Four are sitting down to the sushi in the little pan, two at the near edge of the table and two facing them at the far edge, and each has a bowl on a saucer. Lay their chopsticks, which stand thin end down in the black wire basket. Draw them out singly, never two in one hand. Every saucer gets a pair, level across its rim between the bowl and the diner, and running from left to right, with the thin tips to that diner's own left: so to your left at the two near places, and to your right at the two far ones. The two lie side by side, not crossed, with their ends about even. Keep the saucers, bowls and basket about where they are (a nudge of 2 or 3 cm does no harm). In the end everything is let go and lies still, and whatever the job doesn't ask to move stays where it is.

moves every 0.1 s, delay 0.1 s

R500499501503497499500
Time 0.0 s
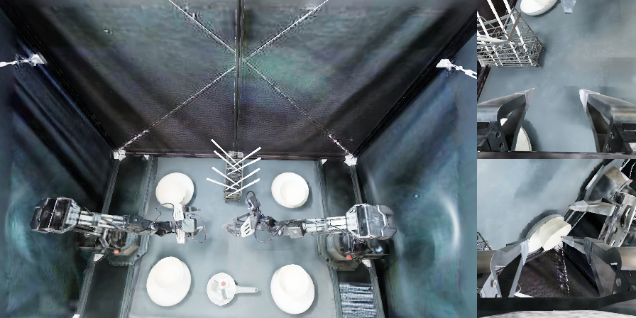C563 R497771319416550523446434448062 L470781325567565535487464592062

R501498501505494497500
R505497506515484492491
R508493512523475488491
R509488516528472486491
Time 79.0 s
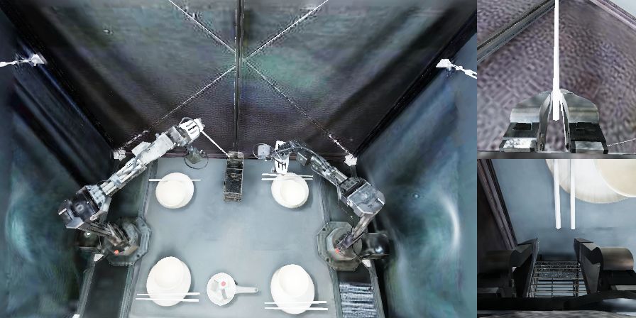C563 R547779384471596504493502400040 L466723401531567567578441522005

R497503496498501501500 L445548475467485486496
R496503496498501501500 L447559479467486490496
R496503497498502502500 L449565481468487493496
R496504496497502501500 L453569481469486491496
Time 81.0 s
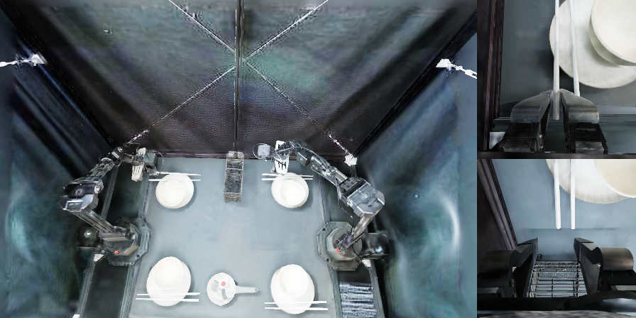C563 R547779384471596504493502400040 L412796384550587501504497600005

R496503497498501502500 L502506492496500499496
R496504497497501502500 L501506492496500499496
R496504497498502501500 L501506492497500499496
R496504496498502501500 L501506492497500499496
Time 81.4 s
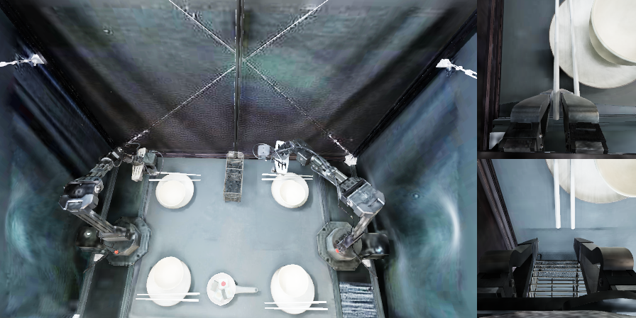C563 R547779384471596504493502400040 L412796384550587500504497600005

R497504496497501501500 L502505492497500498496
R496504496497501501500 L502505492497500498496
R496504496497501501500 L502505492496500498496
R495503496498501502500 L502505492496500499496
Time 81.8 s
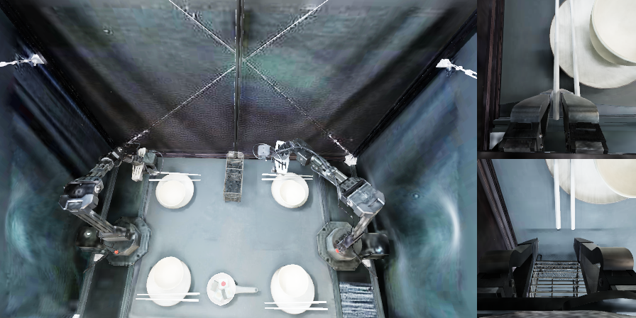C563 R547779384471596504493502400040 L412796384550587501504497600005

R495503496498501502500 L501506491496500499496
R495504496497501502500 L501506492497500499496
R496504496497501501500 L501505493497500499496
R497504496498501501500 L501505493497500499496
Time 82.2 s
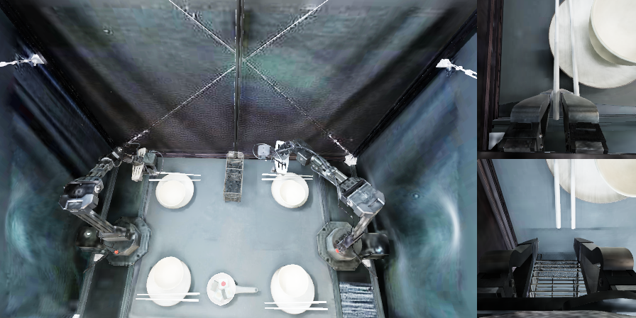C563 R547779384471596504493502400040 L412796384550587500504497600005

R496504496498502501500 L501505492497500498496
R496504496497501501500 L502505492497500498496
R496504495497501501500 L502505492497500499496
R496504496497501501500 L502505492497500499496
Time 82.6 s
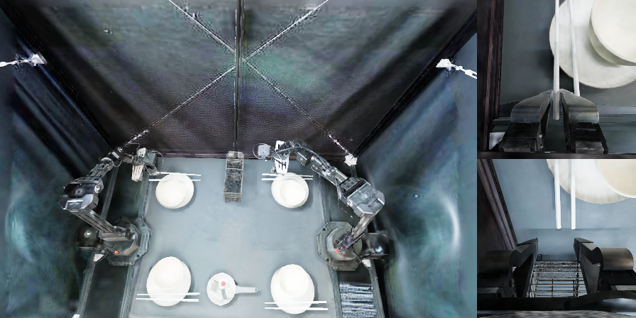C563 R547779384471596504493502400040 L412796384550587501504497600005

R496504496497502501500 L502505492496500499496
R496503496498501502500 L502505492497500498496
R496504497498501501500 L502509490496499498496
R495504497498502502500 L502514487495499497496
R496504496497502501500 L502516486494499497496
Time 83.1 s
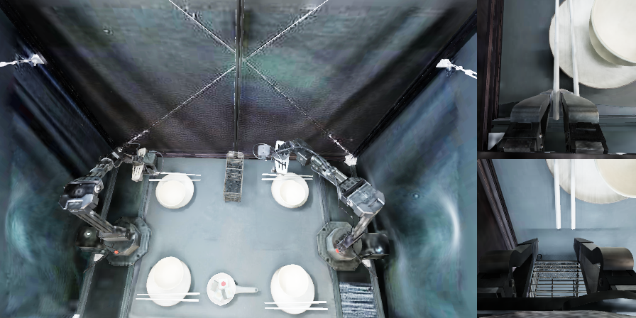C563 R547779385471596504493502400040 L412796384550586500503498600005

R496504496497501501500 L501516486494499498496
R496504495497501501500 L501512488495499498496
R496504496498501501500 L502510489496499498496
R496504496497501501500 L502508490497499498514
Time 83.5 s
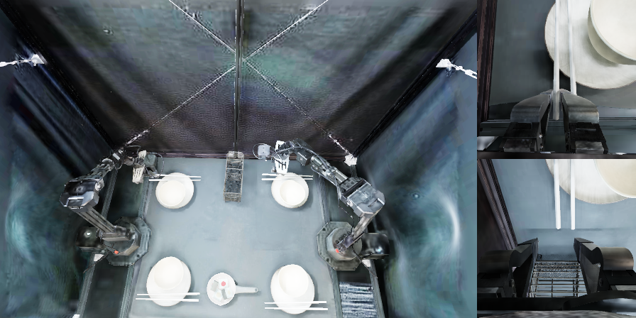C563 R547779384471596504493502400040 L412799382551586499503500600005

R496503496497501502500 L502507490497500498508
R495503496498501502500 L501505491497500498500
R496504497498502501500 L501505491496500499500
R496504496497502501500 L501506490496500499500
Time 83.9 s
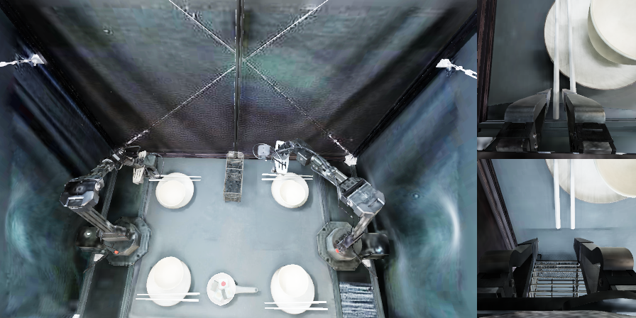C563 R547779384471596504493502400040 L412800382551586499502499600013

R497504496497502501500 L501505491496500499500
R496504496498501501500 L502506491496500498500
R496504496497501501500 L500498494498500499500
R495504496497501502500 L498491497
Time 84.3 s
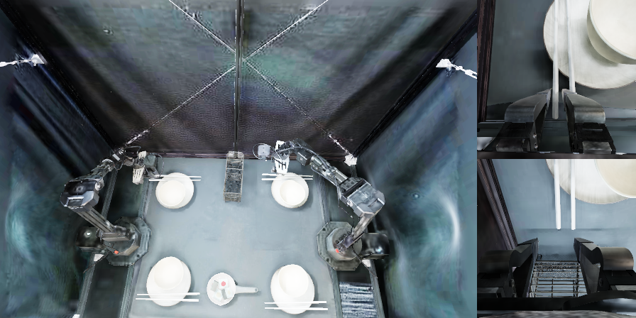C563 R547779384471596504493502400040 L412800382551586499502500600013

R496504496497501501500 L494479498
R496504496498502501500 L492471498
R496503497498502501500 L490465498499500499507
R495504496497501502500 L490464498499500499507
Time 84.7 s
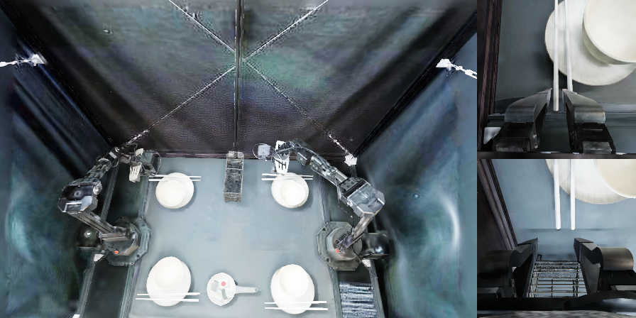C563 R547779384471596504493502400040 L410794382551586498502501600013

R495504496497501502500 L492468497499500499516
R496504496498501501500 L493472498499500499513
R496504496 L495482498499500499515
R496504496497501501500 L497489498499500499509
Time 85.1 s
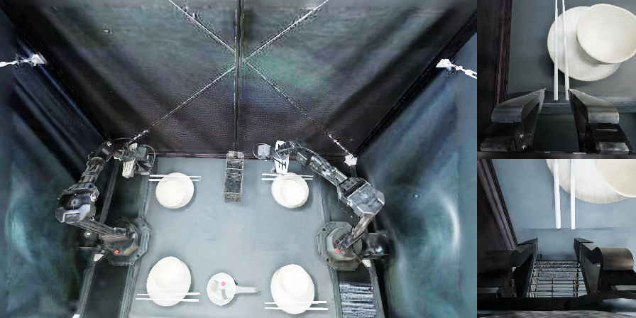C563 R547779385471596504493502400040 L407781382551586499502500600032

R496504496497501501500 L499495498499500499505
R496503496497501502500 L500498498
R495503496498502502500 L501500498
R496504497498502501500 L501500498
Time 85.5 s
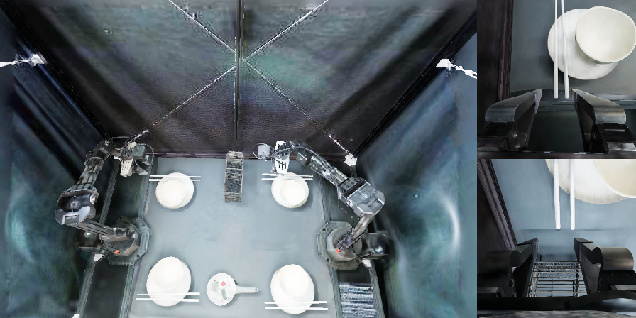C563 R547779384471596504493502400040 L406779382551586499503500600039

R496504496497501501500 L501500498
R496504496497501501500 L501500498
R496504496497501501500
R495503497498501502500 L501500498
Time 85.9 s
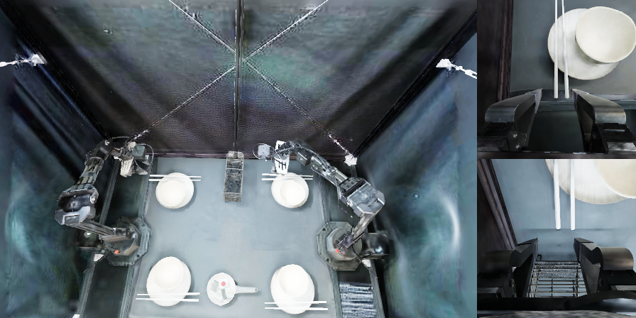C563 R547779384471596504493502400040 L406779382551586499503500600039

R495503497498501502500
R496504497498502502500
R496504496497501501500
R496504496497501501500
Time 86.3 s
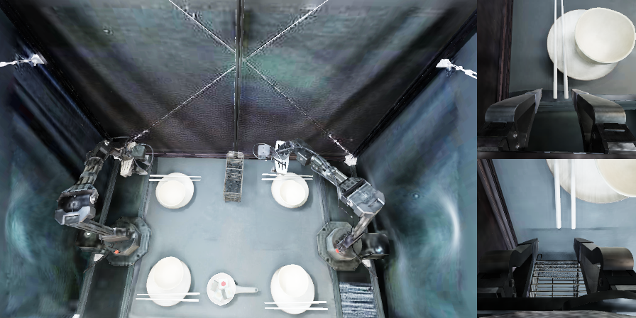C563 R547779385471596504493502400040 L406779382551586498503501600039

R496504496497501501500
R496504496498502501500
R496504497498502501500
R496504496498501501500
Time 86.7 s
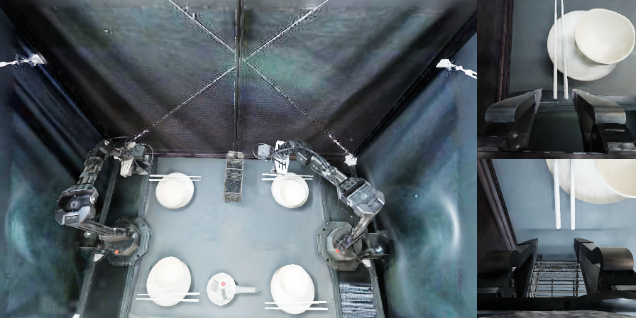C563 R547779384471596504493502400040 L406779382552586498502501600039

R495504495497501502500
R495504496497501502500
R496504496497501501500
R497504496497501501500
R496504496
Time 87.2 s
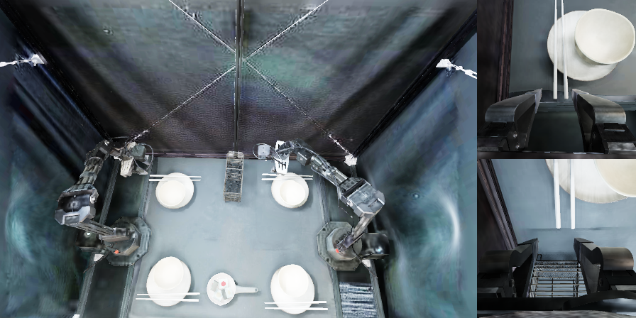C563 R547779384471596504493502400040 L406779382552586498502501600039

R496504497
R496504496498501501500
R496504497
R496504496498501501500
R496504496497501501500
R496504496497501501500
R496503496497501502500
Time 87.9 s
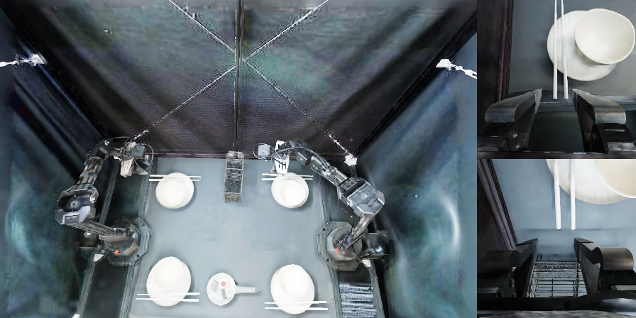C563 R547779384471596504493502400040 L406779382552586498502501600039

R495504496498502502500
R496503497498502501500
R496504497
R496504495497501501500
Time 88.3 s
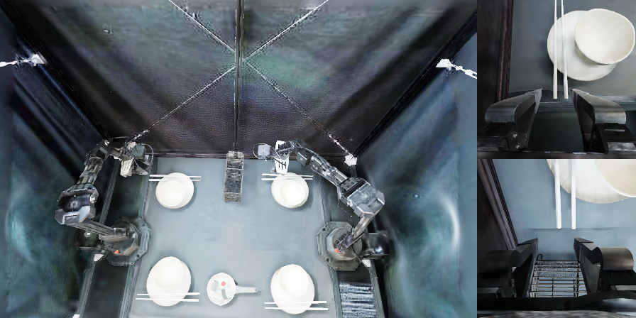C563 R547779385471596504493502400040 L406779382552586498502501600039

R495504495497501502500
R495504495497501502500
R496504496497501501500
R497504496497501501500
R496504496
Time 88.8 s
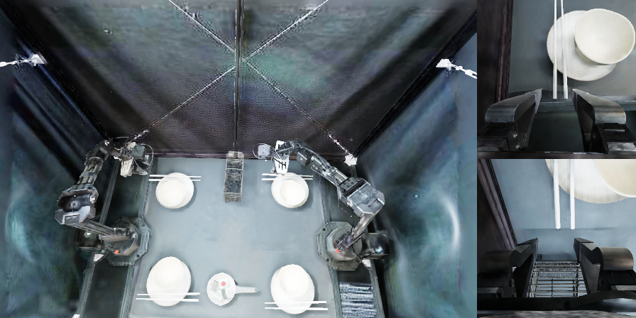C563 R547779384471596504493502400040 L406779382552586498502501600039

done
